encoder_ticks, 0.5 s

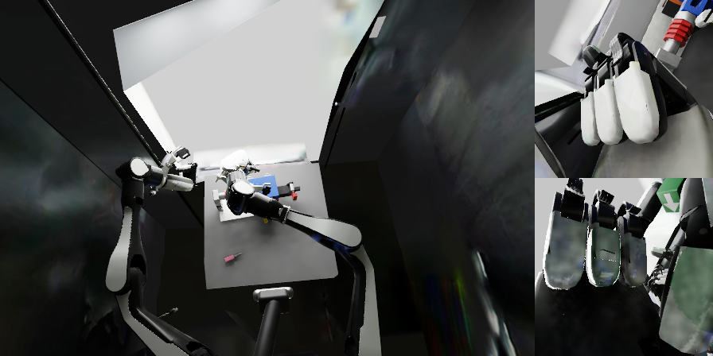R joints 11 -110 92 -49 -65 -16, 515 103 231, -9 43 -90, -99 -13 3, 17, tips 47 90 68, 52 50 74, 23 78 2, 36 76 -13, 48 75 -28. L joints -16 -72 115 156 -91 72, 607 283 248, 84 8 -54, -41 -57 -71, 52, tips 29 -115 67, 35 -41 73, 9 -85 -1, 27 -83 -16, 40 -82 -29. Camera 74 8 1189, 43 0 -90, -4 -100 -2
2176,791,3097,1486,1314,1869,17,47,90,68,52,50,74,23,78,2,36,76,-13,48,75,-28,1870,1229,3359,3825,1008,2864,52,29,-115,67,35,-41,73,9,-85,-1,27,-83,-16,40,-82,-29

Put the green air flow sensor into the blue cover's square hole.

2133,805,3088,1452,1349,1911,0,47,90,68,52,50,74,23,78,2,36,76,-13,48,75,-28,1870,1229,3359,3825,1008,2864,58,29,-114,67,35,-42,73,9,-85,-1,27,-83,-16,40,-82,-29
